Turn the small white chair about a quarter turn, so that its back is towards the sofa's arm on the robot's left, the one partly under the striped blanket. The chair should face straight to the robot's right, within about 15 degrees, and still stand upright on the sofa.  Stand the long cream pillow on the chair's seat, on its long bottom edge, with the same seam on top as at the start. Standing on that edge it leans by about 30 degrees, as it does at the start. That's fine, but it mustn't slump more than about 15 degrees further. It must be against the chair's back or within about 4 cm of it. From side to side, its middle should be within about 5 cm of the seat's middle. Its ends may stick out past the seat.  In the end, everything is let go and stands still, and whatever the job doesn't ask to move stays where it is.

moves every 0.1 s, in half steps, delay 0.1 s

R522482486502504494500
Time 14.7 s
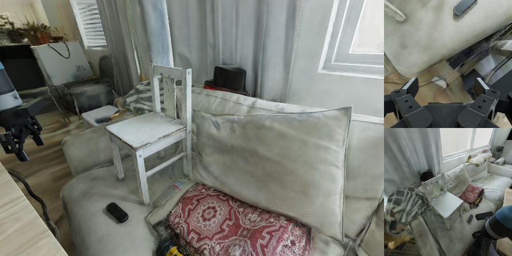C528 R366583376502600502519501402085

R547464473506508486500
R577440468508512480500
R593430474508512478500
R574446484504510484500
R548470489502506490500
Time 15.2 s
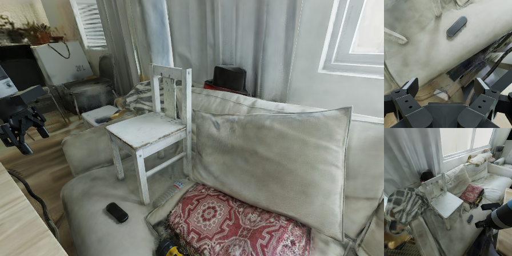C528 R380572371515599506512504401085

R526486491
R528486491502502496500
R528486491502502496500
R528486493502504496500
R528486493500504496500
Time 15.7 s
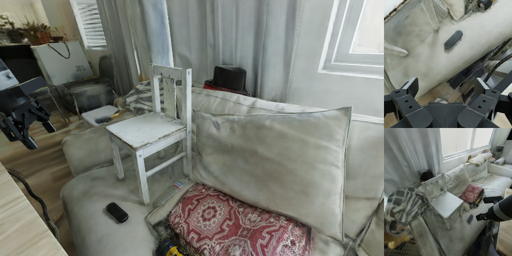C528 R388567369520598507510505401085

R528486493
R530490491500502496500
R530494489
R530498489500502496500
R530498489
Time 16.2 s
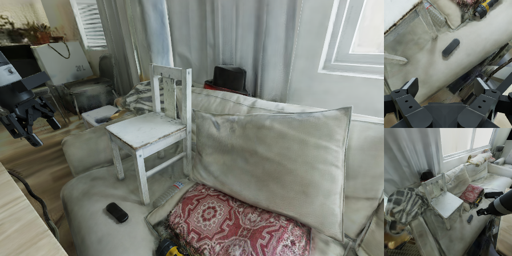C528 R394564367523597507508505400085

R532496489500502498500
R532496487500502498500
R532498487
R530498489498502498500
R530500493
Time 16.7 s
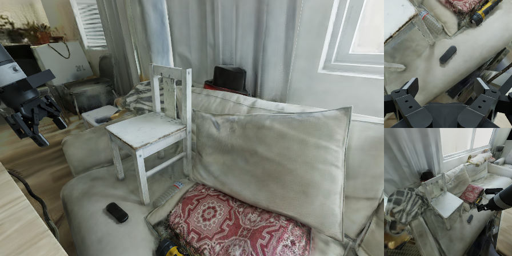C528 R402563364525597506507505400085

R532500495
R534502497500502500500
R534502497
R534502497
R534502495500500498500
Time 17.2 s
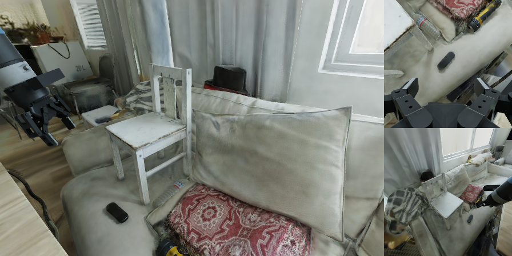C528 R408563363526596505506504400085

R534502497
R530502497
R528502503
R530500507
R532500513
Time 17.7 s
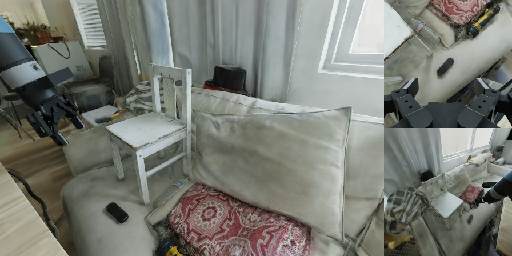C528 R416563363527596505506504400085

R532500513
R530502513
R530502513
R530502513500498500500
R528500511
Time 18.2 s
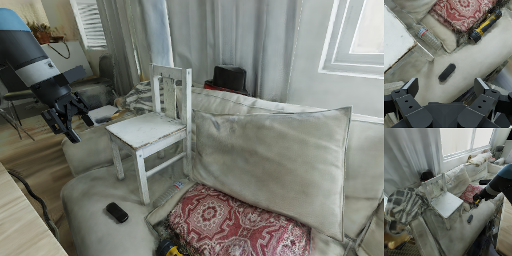C528 R422562366527596506506504400085

R518498518500496500500
R507496526498496500500
R503496534498494500500
R503496532
R503496532500494500500
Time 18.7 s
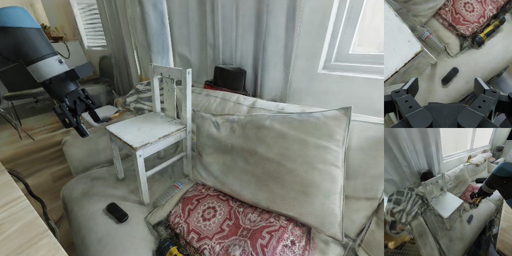C528 R425561371528596506509503400085

R501496532
R501496532500494500500
R501498530
R499498528500496500500
R497498526500496500500
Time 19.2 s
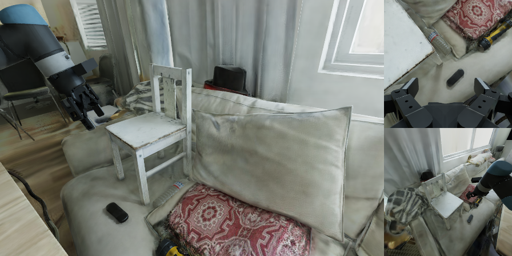C528 R426560379528596507513504401085

R495498524
R496500520498496500500
R496500518
R496500516
R498500516500498502500
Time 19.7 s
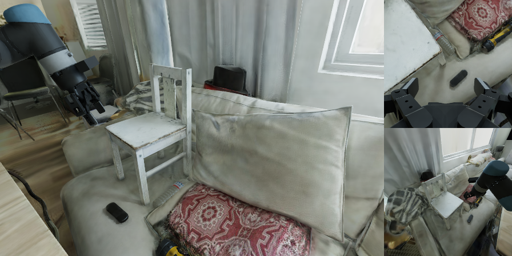C528 R425559383529596507515503401085

R498500514
R498500512
R496502510500498500500
R498502510
R498502510
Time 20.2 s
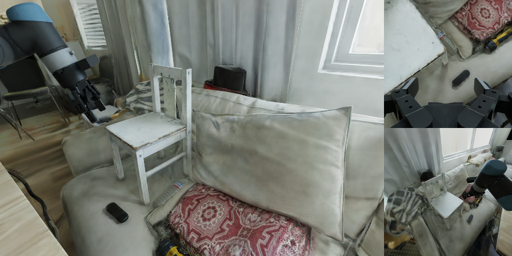C528 R424558385528596508517503401085

R498500510
R498502508
R498502506500498502500
R498502506
R498502506
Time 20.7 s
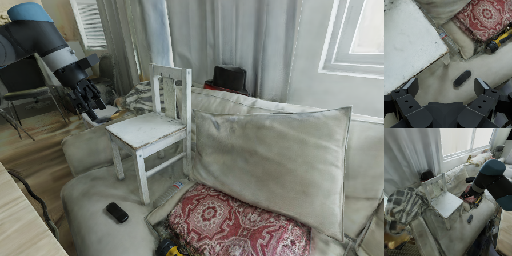C528 R424557387528596508518503402085

R498504506
R498504506498498500500
R498502506
R500502506
R500502506
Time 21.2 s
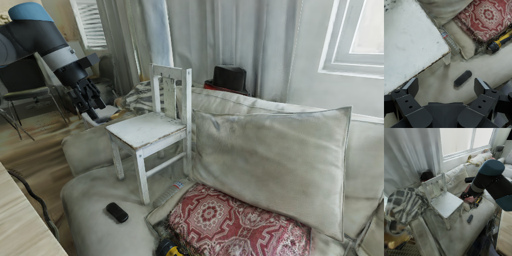C528 R424557389529596508519503402085

R500504506
R498504506
R498504504
hold
hold
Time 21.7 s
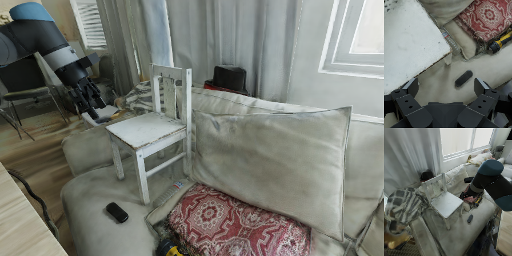C528 R423557390528596508519503402085

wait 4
R496500508500498500500
R485498530498494498500
R469496561498490494500
R450494593496486490500
R429492619496484488500
R405490640496480486500
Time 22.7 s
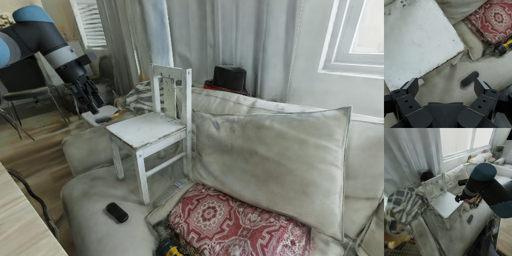C528 R417557402532595508526500403085

R381486656498478482500
R355482663500476480500
R331480662502474478500
R307478656506474478500
R289476644510472478500
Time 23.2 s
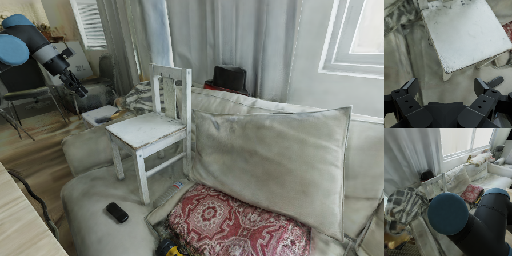C528 R385553438543589515543494410085

R275474625514474480500
R270472605516474482500
R272474583516476484500
R285476561516478486500
R307478540516480490500
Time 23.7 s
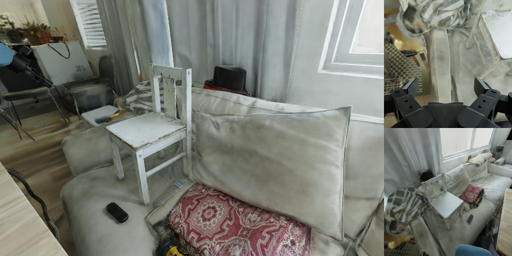C528 R333548463551579534560496420085

R337480523516484492500
R376484511512488496500
R424492506508492496500
R468496503
R494500502
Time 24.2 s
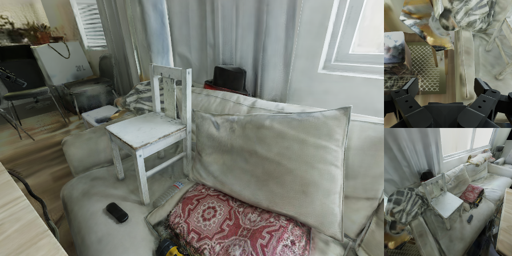C528 R302544468550573547568500427085

hold
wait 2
R502500508500502502500
R505502534502508502500
R513508570506516502500
R520516604512524500500
